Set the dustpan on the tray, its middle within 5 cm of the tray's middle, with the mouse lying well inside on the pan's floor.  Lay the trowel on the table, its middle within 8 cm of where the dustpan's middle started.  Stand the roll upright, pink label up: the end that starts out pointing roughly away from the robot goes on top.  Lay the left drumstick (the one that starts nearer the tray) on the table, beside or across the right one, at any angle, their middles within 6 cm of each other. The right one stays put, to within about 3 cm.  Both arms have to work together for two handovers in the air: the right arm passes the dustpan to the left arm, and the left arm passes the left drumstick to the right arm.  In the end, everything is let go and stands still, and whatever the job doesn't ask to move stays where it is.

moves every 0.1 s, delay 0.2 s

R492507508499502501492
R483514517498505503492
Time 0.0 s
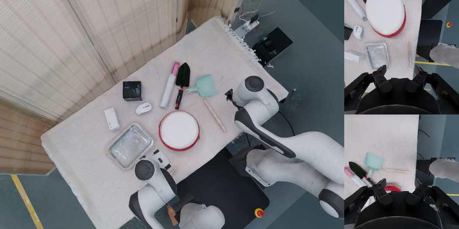C578 R577800326502600499561498421085e647712235 L477797247501600500563499423085e551713155

R466528534497510505485
R452542548494514507492
R441554560492517508485
R436562567491518508492
R434566571491519508484
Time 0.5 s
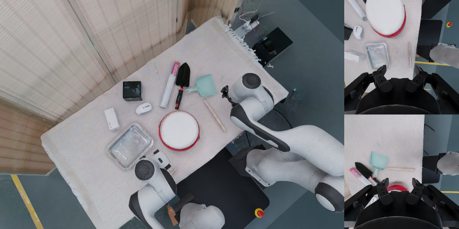C578 R566806335493600500554503416069e639709246 L477797247501600500563499423085e551713155

R433567571491519508492
R433567569493518508492
R433566567494518509500
R443568556495515507500
R452569545496512506500
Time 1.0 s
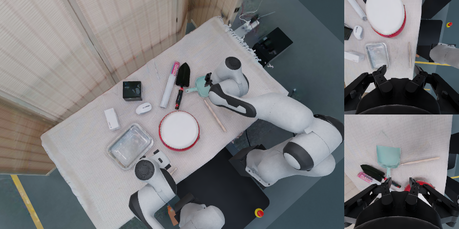C578 R544829359481598494533501406054e615709276 L477797247501600500563499423085e551713155

R468562528498507504500
R479553516499503503500
R487534507
R492516503
R493504502
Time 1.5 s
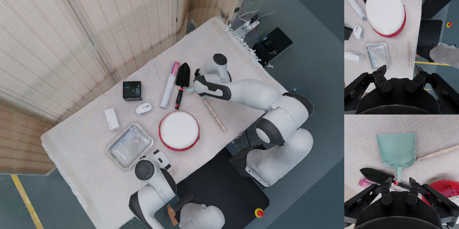C578 R534851369476597494523499403054e600718295 L477797247501600500563499423085e551713155

R494499502
R495500501
R496501500
R497502499
R497502499
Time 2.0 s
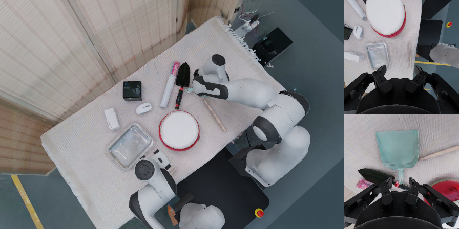C578 R533851370476597494523500403054e598719297 L477797247501600500563499423085e551713155

R497502499
R497502499
R497502499
R497502499
R498502500
R499502500
R500502501
R500502501
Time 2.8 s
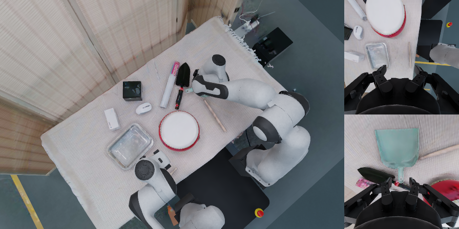C578 R532851370475597494523500403054e598720297 L477797247501600500563499423085e551713155

R500502501
R500502501
R500502501
R500502500
R500502500
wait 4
R500507501
R499514500500498500500
R499523500
R498529500
R498530501
R498528502
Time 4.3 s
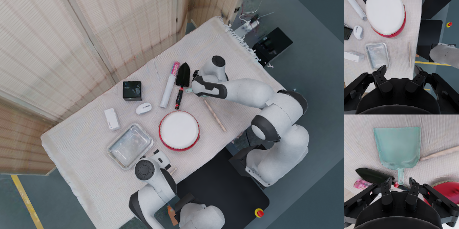C578 R532856370475596494525500403054e597721299 L477797247501600500563499423085e551713155

R497521503
R497514504
R497508504
R497505504
R497502503500499500460
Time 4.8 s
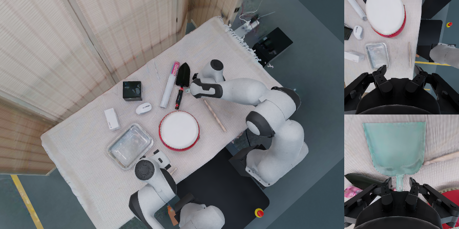C578 R532865369475597493525500403054e594725303 L477797247501600500563499423085e551713155

R497501503500499500460
R497500502500500500460
R497500502500500500462
R497500502500500500475
R498500501500500500474
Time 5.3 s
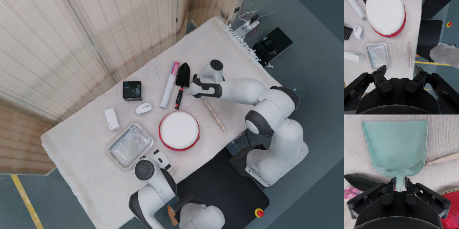C578 R532866370475597493525500403026e593726304 L477797247501600500563499423085e551713155

R497489501500500500474
R497477501
R488457492500498501490 L499499511501501498492
R480437481499497501490 L498498522503502496492
R468424465498495501490 L496496546506503492486
R461419453498494501490 L494496567508505488492
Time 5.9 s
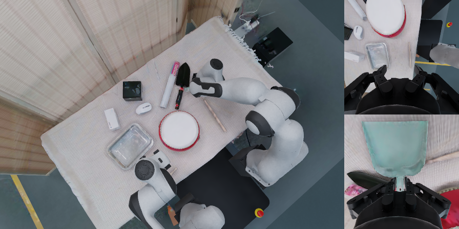C578 R529860370473596493526501404026e595724301 L477796248501600501563500422077e549712156

R457423444499493500490 L491497584509507485486
R458430440499492500490 L488499594508508483492
R460438439499492499490 L487502599508508482485
R462443440498493499490 L486503601508508482492
R461445442498493498490 L487504602508508482494
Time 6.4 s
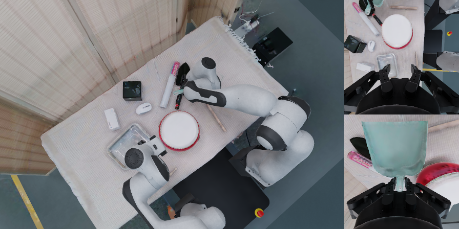C578 R509834353468594489536501407026e599715288 L476792273515598513558502419060e537708170

R459446444499493499490 L487503601508508482500
R461450450499493499490 L490505591507507484500
R465455455499494498490 L493506581506507485500
R475465465500495497490 L497509563504506488500
R483472474500497497490 L501510548503505490500
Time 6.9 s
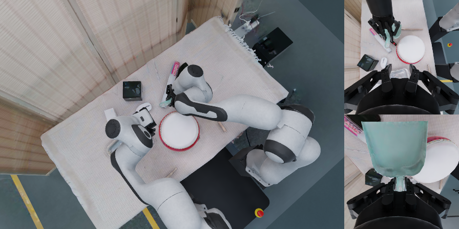C578 R491816333466592483546500411026e601712280 L473793306534591522552501415054e520707195

R494482485501499496490 L502507530502504493500
R503489493501500496490 L503503516501503495500
R508493497501501495490 L503500508501502496500
R509495499501501495490 L503498504501502497500
R509495499501501495490 L504498503501502497500
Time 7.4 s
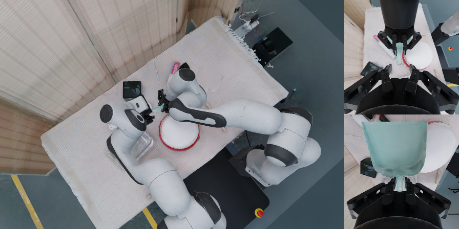C578 R484811326465592481549501413026e600712278 L472796317540589522549500413054e513710207

R509495499501501496490 L504499503501502497500
R509495499501501496490 L504499503501502497500
R509495499501501496490 L504500503501501497500
R509495499501501496490 L504500502501501497500
R509495499501501496490 L504500502501501497500
R508494499501501496490 L504500502501501497500
R506494499500501497490 L504500502501501497500
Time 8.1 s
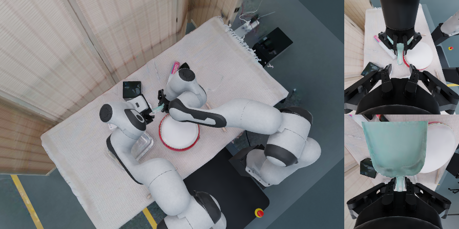C578 R485811326467593482549500413026e600712278 L472796318540589523549500413054e513710208

R504495499 L504500502501501497500
R502497499 L503500502500501497500
R501499499 L501501501
R501499499 L499501502
L499501502
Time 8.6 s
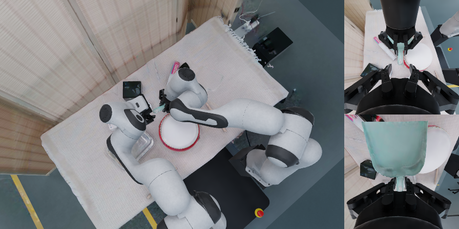C578 R486810326469593482548499412026e601711278 L473795318542588523549499413054e513710208

L499501503
L499502503
L499502503
L499502503
L499502503
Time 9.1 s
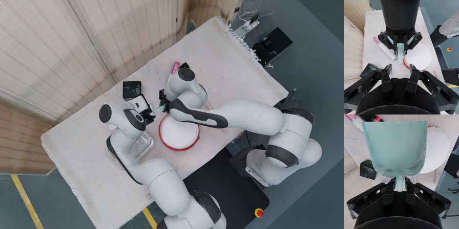C578 R487810326469593482548499412026e601711278 L473795318542588523549499413054e513711208

L499501503
L498501502
L499501502
hold
hold
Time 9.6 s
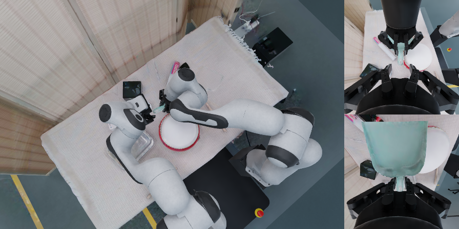C578 R487809326469593482548499412026e601711277 L473795318543588523548499413054e513711208

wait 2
L503508502501500500500
L507516504502500501500
L511526506
L514534507503499502500
L514534506502499502500
L513531504
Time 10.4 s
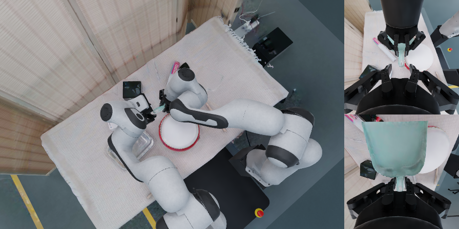C578 R487809326469593482548499412026e601711277 L475800320543587523548500412054e513711210

L510523502
L508517501
L505510499502499502500
L503506498502499502500
L502504498502499502460
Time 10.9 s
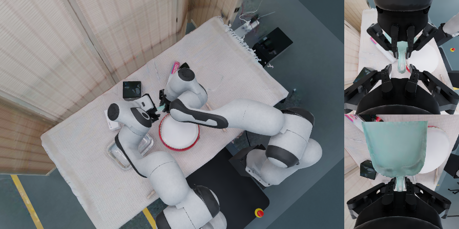C578 R487809326469593482548499412026e601711277 L478808322544587523547500412054e512712213

L502504498502499502460
L502504498502499502460
L502504498502499502465
R499500497 L500504498502498502476
R499500497 L500504498502498502476
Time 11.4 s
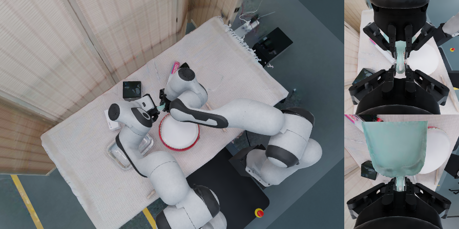C578 R487809327469593482547499412026e601711277 L479808322544587523547500412024e512712213

R499500497 L500504498502498502476
R499500497 L500504498502498502490
R499500497500499500526 L500504498502498502490
R499500497500499500526 L500504498502498503490
R499499497500499500526 L500504498502498503490
R499499497500500501519 L500503498501498502490
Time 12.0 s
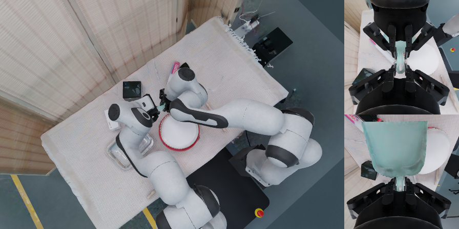C578 R487809327469594482548499412032e601711277 L479808322544587524547500412024e512712213

R503489501500500501507 L502501496
R507478505 L502500497
R523464509 L493500488
R538452514 L484501479501497500490
R561455517 L465504460501495499490
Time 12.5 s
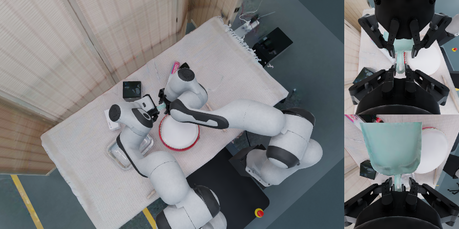C578 R488806326470594482549498413051e604710275 L478809322543587524548501412024e512712212

R578463517 L449506444502493498490
R582477513 L439508430502492498490
R580488507 L438508423502492497490
R564496502 L441509422502492496490
R549499499 L445511425502492496490
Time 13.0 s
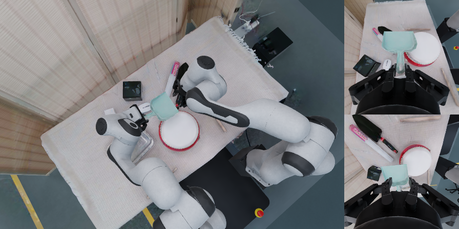C578 R511792333470594482547498412051e616706268 L458814306541587528555501416024e508712209

R529501498 L447517429502492496490
R516502498 L448524432502493496490
R507503499 L448535437502493495490
R504503500 L448546441502494495490
R503502501 L454562450501495495490
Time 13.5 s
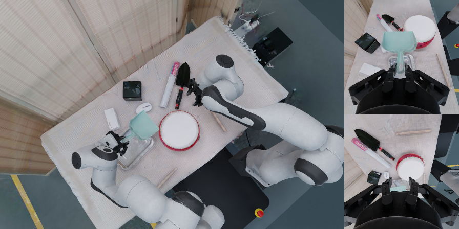C578 R522791332470594482547498412051e625705262 L435821279541584535563502423024e501714206

R503502502 L459572459501496496490
R503502502 L471575477500497497490
R503502502 L481574490
R503502502 L489561500
R502501502 L494547506
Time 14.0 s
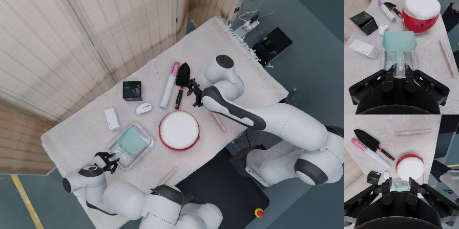C578 R523791332470594482547498412051e625705262 L422846262542582539568500427024e488721210

R502501502 L495530507
L494519505
L494509503
L494503501
L495500501
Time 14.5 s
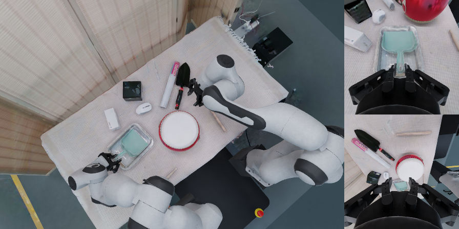C578 R523792333471594482548498412051e625705262 L421860263543582538568499426024e481729216

L495499502
L496499502
L497500502
L498500501
L498501501
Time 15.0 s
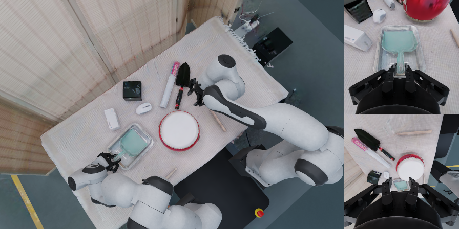C578 R523792333469593482548499412051e625705261 L420860263542582538568499426024e481729216

L498501501
L498500501
L498500501
L498501501
L498501501
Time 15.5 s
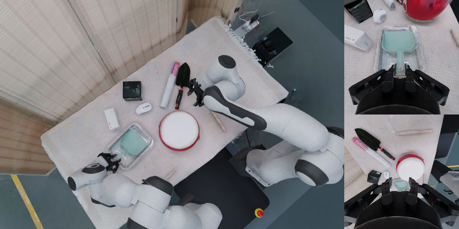C578 R523792333469593482548499412051e625705261 L420860263542582538568500427024e481729215

L498501501
L498501501
L498501501
hold
hold
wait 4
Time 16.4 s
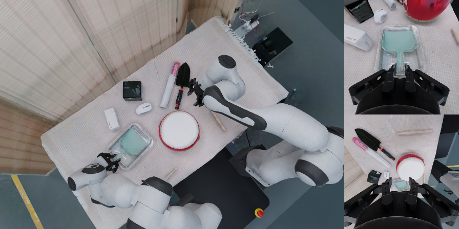C578 R523792333469593482548499412051e625705261 L420860263542582539568500427024e480730215

L501504500499502500490
L501507501498503500490
L501510501498503500490
L501512501497503500490
L501511499497502500490
L500510498
L500506497
L500503498
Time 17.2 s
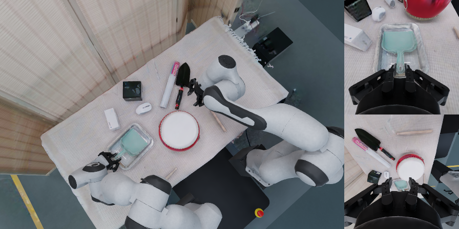C578 R523792333469593482548499412051e625705261 L420864264543582538567499426024e479732217

L500501498499501500520
L501501498499501500520
L501502497499501500520
L501502498499501500511
L501490498
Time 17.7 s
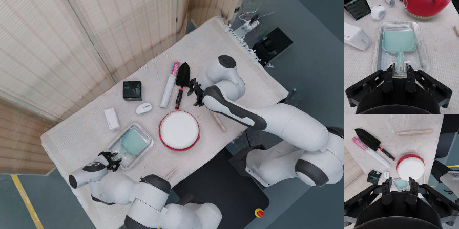C578 R523792333469593482548499412051e625705261 L420865264543582538567499425044e478732217

L501478498
L508462513496501503500
L517449528494500505500
L530447548489499508507
L540452562486498512507
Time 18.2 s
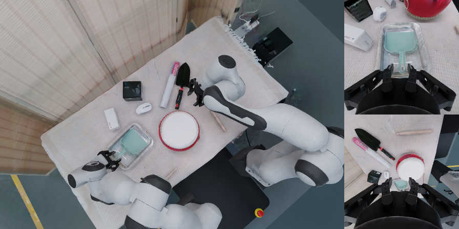C578 R523792333469593482548499412051e625705261 L419860268541583538567501425044e482730218

L548463569484498514514
L552474569484498515508
L550482566484497515514
L545486563484497515507
L540489563484496515513
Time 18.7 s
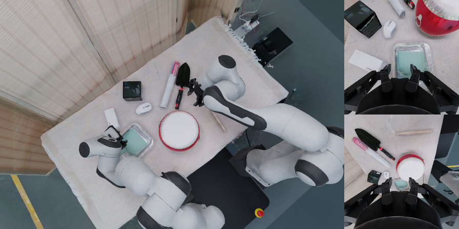C578 R523792333469593482548499412051e625705261 L432847298527593525568500427060e495724223

L535489567484496515507
L530495571485496516506
L527503574484496517500
L518520560486497514500
L510534545487497512500
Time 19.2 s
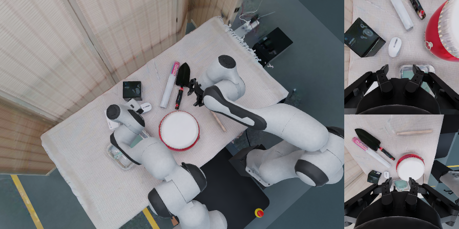C578 R523792333469593482548499412051e625705261 L450843326510599511570500429073e505727233

L498539523491498508500
L490538506493498506500
L486523498495498505500
L487507497496498505500
L490496498498498505500
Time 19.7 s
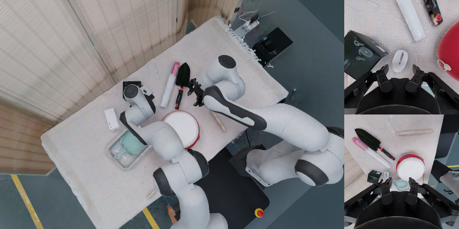C578 R523792333469593482548499412051e625705261 L455857337504600502571498429073e508738245

L493491499498498504500
L494491498498498504500
L495492497498498504500
L495493496498498504500
L495494496498498504500
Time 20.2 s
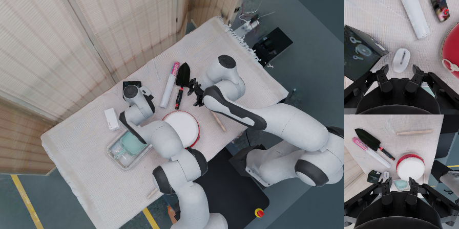C578 R523792333469593482548499412051e625705261 L453857338503600502571499430073e507740247

L495494496498498504500
L495494496498498504500
L495494496498498504500
L495494496498498504500
L496494496498499503500
L499494498
L501495498
L502495498
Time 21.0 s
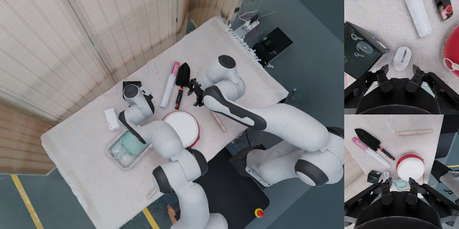C578 R523792333469593482548499412051e625705261 L452857337501600501572500431073e507740247

L502496498
L502496497
L502496497
L503496497
L503496497
L503496497
L503496497
L502496497
L503496497
L502497497
L502498497
L502498496
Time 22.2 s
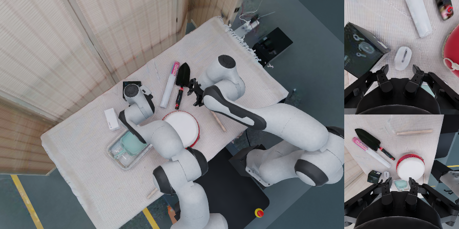C578 R523792333469593482548499412051e625705261 L452856338500600501572501431073e508740247

L502498496
L502504497499503500500
L501509498499506500500
L501518498499506500500
L502526499499506499500
L501532499500505499500
L500534500500504499500
L499530502501504499500
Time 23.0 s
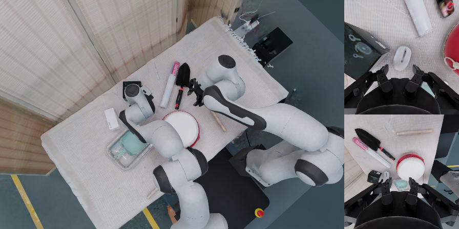C578 R523792333469593482548499412051e625705261 L452859337499600499570500429073e508741247

L499524502501503499500
L499517504502503499500
L499513504502503499500
L499510504502503498460
L499509504502503498460
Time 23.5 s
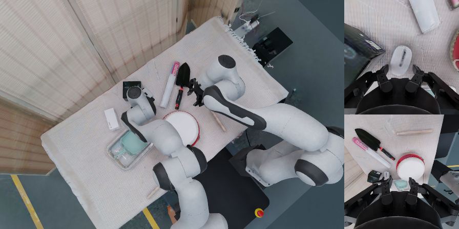C578 R523792333469593482548499412051e625705261 L452866336499600498569500428073e507744249

L498508503502503498460
L499509503501502498460
L499509503501502498460
L499509503501502498460
L499498503501502498490
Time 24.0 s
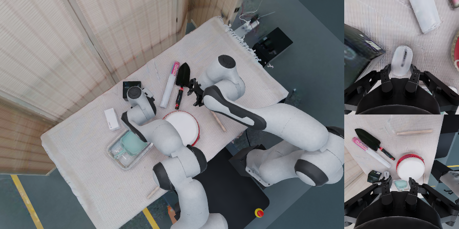C578 R523792333469593482548499412051e625705261 L452867336498600499569500428058e507744249

L499486503501502498490
L494471488501506498490
L490457471501511498490
L484454444500517498490
L482457421499520497490
L483468404499523497490
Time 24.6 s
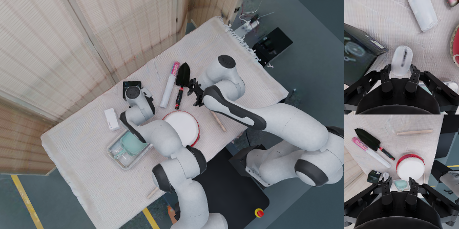C578 R523792333469593482548499412051e625705261 L448860334497600500563502423058e506740245

L485478398500524497490
L487491400501524498490
L489500405501524499490
L495511422501521499490
L499519439501517499490
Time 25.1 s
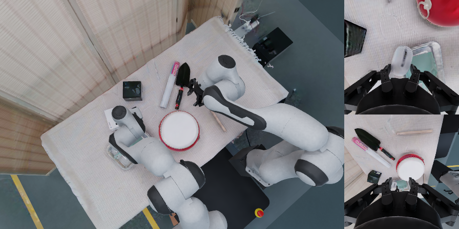C578 R523792333469593482548499412051e625705261 L437853302500600499540499408058e503726231

L504523464501511499490
L507525482502507500490
L508521494502504500490
L506519499502503500490
L503514499
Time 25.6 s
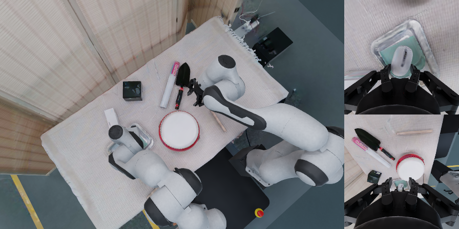C578 R523792333469593482548499412051e625705261 L436861287500600499527499404058e501723226

L501510498
L500506498
L500503498
L500503498
L501502499
